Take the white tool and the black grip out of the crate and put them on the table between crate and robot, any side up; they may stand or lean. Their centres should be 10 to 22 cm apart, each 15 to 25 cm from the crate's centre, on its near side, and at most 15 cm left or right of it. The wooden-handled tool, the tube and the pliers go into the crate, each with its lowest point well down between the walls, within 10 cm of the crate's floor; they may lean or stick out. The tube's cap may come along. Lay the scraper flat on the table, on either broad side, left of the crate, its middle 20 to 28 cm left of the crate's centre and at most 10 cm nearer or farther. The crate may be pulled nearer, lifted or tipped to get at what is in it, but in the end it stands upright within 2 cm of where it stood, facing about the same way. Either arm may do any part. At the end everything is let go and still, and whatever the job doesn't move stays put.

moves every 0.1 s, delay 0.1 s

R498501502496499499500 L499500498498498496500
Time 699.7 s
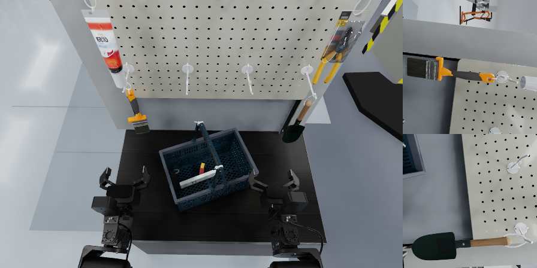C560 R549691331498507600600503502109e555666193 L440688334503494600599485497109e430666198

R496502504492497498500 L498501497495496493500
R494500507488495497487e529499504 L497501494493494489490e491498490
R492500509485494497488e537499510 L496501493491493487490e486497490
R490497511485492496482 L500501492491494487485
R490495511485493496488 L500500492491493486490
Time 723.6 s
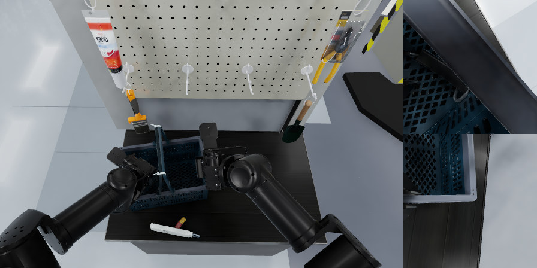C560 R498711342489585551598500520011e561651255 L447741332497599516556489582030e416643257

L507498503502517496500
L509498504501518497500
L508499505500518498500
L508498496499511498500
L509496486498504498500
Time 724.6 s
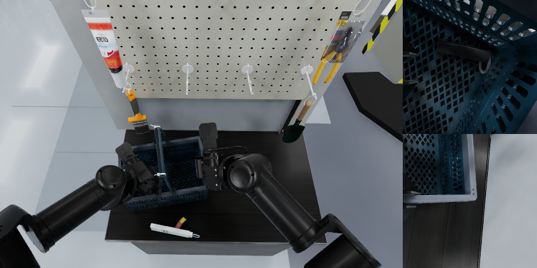C560 R498711342489585551598500521011e561651255 L452736328504599516576487564033e408640256

L491499501501498503500
L491499501501498503500
L491498502501499503500
L492499501501499503500
L495499501e500504496
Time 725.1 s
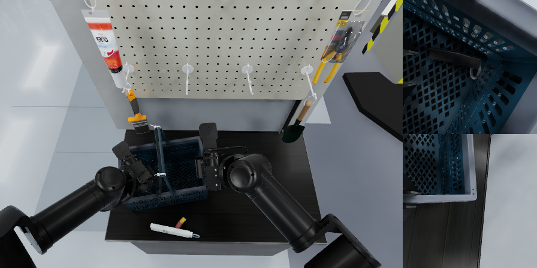C560 R498711342489585551598500521011e561651255 L448735329499598518575489565035e408640255

L497500500
hold
hold
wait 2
L503500498500500496500
L506499498499500492500
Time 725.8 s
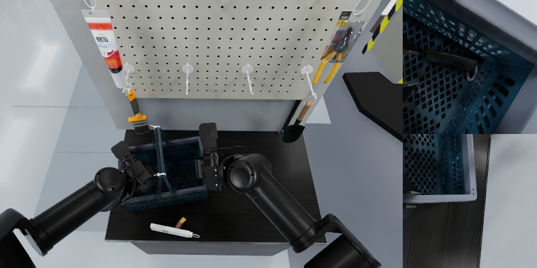C560 R498711342489585551598500521011e561651255 L449735329500598518575488565035e407641254

L505500497498499489494
L504500498498497488494
L497506498496491495500
L492510499494487502500
L495512499494488504500
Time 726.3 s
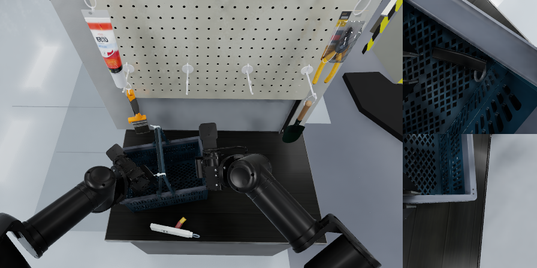C560 R498711342489585551598500521011e561651255 L449737328510599513566484574030e407642254

L496512500496491504500
L497512501498495506500
L498512501500499507500
L497507506502497506500
L494502512504494504500
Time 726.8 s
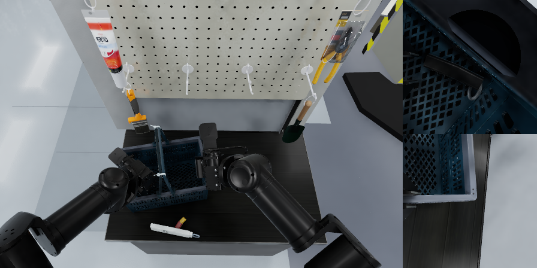C560 R498711342489585551598500521011e561651255 L447742328499599511560492580030e414644255

L493499515504493504500
L493499515504493504500
L499496511504502500500
L505494508503511496500
L506493506503515496500
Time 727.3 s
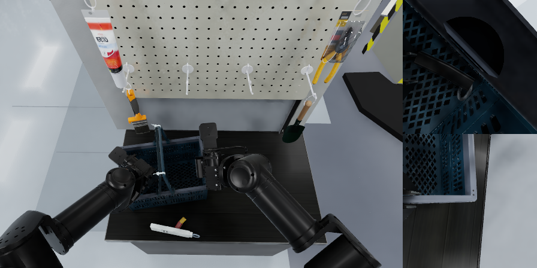C560 R498711342489585551598500520011e561651255 L448743332499599515560489579030e417644257

L507493507503515496500
L507495508502516497500
L507496508501516498500
L506495499500510499500
L506494490499504499500
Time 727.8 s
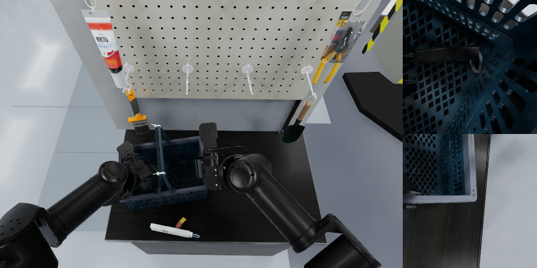C560 R498711342489585551598500521011e561651255 L453741333509598515578484561030e415641258

L500489487499500501500e484506487
L496485488500498503500e482505485
L493488497501497503506
L491495501502498503506
L491497503502498503500
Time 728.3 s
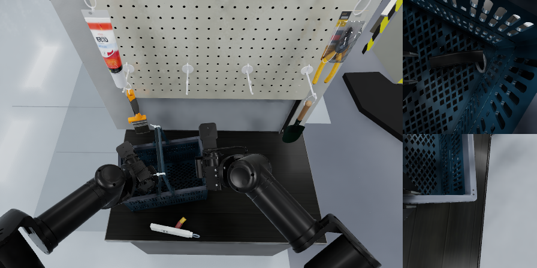C560 R498711342489585551598501521011e561651255 L451736329504599516577487562033e410642255

L492498502501498503500
L492498503501499503500
L492497503502499503500
L492497503502498502500
L495499501
